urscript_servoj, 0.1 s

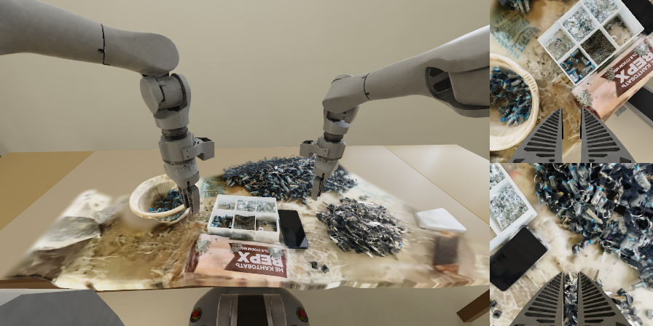R joints 19 -25 -131 -62 73 -58 42, 337 -253 84, 0 0 -100, 75 -66 -1, 23. L joints -33 42 123 -101 -126 73 17, 195 183 161, 0 0 -100, -71 -70 0, 32. Base. Camera -230 25 598, 84 0 -55, 0 -100 0
servoj([0.3337, -0.4439, -2.2890, -1.0855, 1.2778, -1.0058, 0.7265]) # right
rq_move(206) # right
servoj([-0.5762, 0.7289, 2.1453, -1.7598, -2.1974, 1.2667, 0.2981]) # left
rq_move(187) # left
set_base([0.000, 0.000, 0.0000])

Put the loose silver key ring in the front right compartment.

servoj([0.3397, -0.4568, -2.1712, -1.2049, 1.4647, -1.1478, 0.4719]) # right
rq_move(214) # right
rq_move(184) # left
set_base([0.000, 0.000, -0.0001])
